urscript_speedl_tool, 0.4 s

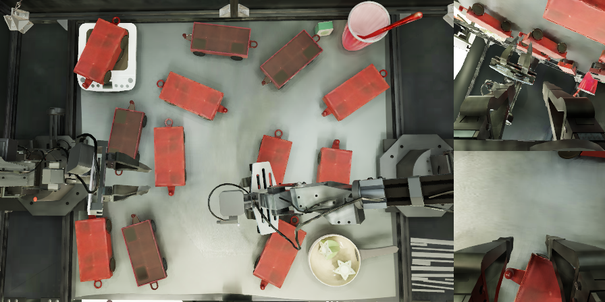R 19 785 -53, -48 88 -2, -11 -4 99, 35. L -191 686 -10, 95 31 -4, -8 38 92, 34. Camera 850, -3 100 7, 100 3 0

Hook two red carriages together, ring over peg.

speedl(in_tool([-0.127, -0.112, -0.091, 0.31, -0.63, -1.31]), a=5) # right
rq_move(95) # right
speedl(in_tool([-0.019, 0.170, 0.084, -0.56, 0.80, 0.68]), a=5) # left
rq_move(95) # left
